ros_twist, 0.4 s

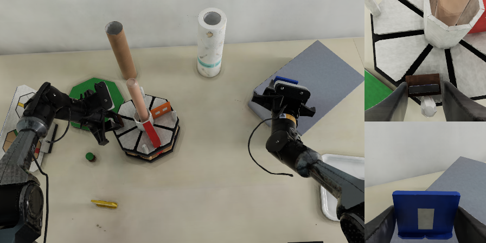R 450 -271 172, 89 -28 -35, -32 -95 -4, 61. L 397 216 123, 15 -47 -87, -95 -32 1, 35. Camera 70 22 865, 39 0 -92, -5 -100 -2

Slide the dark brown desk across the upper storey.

right_twist: {linear: {x: 0.039, y: -0.029, z: -0.054}, angular: {x: -0.12, y: -0.11, z: -0.29}}
right_gripper: {position: 0.020}
left_twist: {linear: {x: 0.000, y: 0.001, z: -0.004}, angular: {x: 0.00, y: 0.00, z: 0.00}}
left_gripper: {position: 0.000}
